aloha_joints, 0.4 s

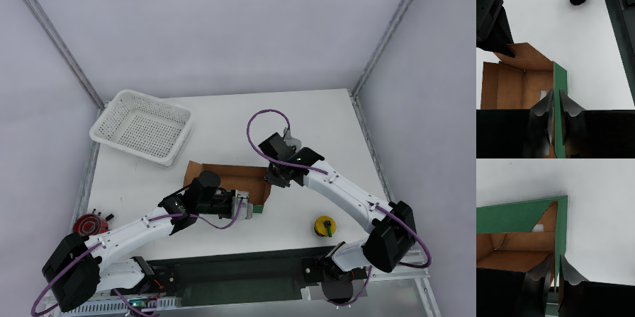R joints 37 85 72 -53 13 55, 272 -121 141, 43 4 -90, -31 -93 -19, 13. L joints -52 76 45 -2 30 41, 186 -29 150, 5 -89 -46, -93 12 -34, 12. Camera -85 13 959, 48 -3 -88, -6 -100 0
[-0.900, 1.318, 0.784, -0.027, 0.531, 0.720, 0.13, 0.639, 1.492, 1.250, -0.928, 0.233, 0.956, 0.14]

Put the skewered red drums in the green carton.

[-0.908, 1.323, 0.801, 0.005, 0.507, 0.660, 0.28, 0.641, 1.488, 1.257, -0.927, 0.240, 0.922, 0.28]
